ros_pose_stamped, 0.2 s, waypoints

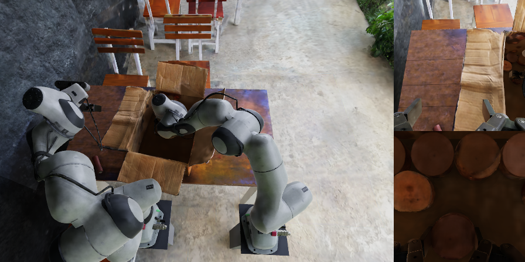R 506 224 25, 13 -2 -99, -16 -99 0, 61. L 379 526 389, 49 -1 -87, -2 -100 0, 87. Camera -188 20 1242, 49 2 -87, 5 -100 0
right_pose: {position: {x: 0.5055, y: 0.2240, z: 0.0252}, orientation: {x: 0.995, y: -0.079, z: 0.068, w: 0.006}}
right_gripper: {position: 0.0608}
left_pose: {position: {x: 0.3790, y: 0.5257, z: 0.3892}, orientation: {x: 0.967, y: -0.011, z: 0.255, w: 0.003}}
left_gripper: {position: 0.0867}

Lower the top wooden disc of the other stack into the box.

right_pose: {position: {x: 0.5062, y: 0.2236, z: 0.0254}, orientation: {x: 0.994, y: -0.080, z: 0.068, w: 0.005}}
right_gripper: {position: 0.0772}
left_pose: {position: {x: 0.3790, y: 0.5258, z: 0.3892}, orientation: {x: 0.967, y: -0.010, z: 0.255, w: 0.001}}
left_gripper: {position: 0.0877}
